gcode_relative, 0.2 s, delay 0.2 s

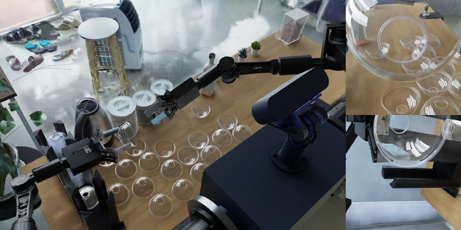R 480 25 314, 13 93 -35, 17 -36 -92, 83. L 497 127 274, -5 -99 -11, -100 6 -7, 74. Camera -120 393 1114, 53 -42 -74, -62 -79 0

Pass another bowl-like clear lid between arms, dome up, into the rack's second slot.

T1 G91 G1 X0.2 Y-10.7 Z-2.3 A-1.0 B-1.4 C0.5 S84.4
T2 G91 G1 X1.7 Y6.3 Z2.2 A2.1 B-2.2 C-0.1 S73.1
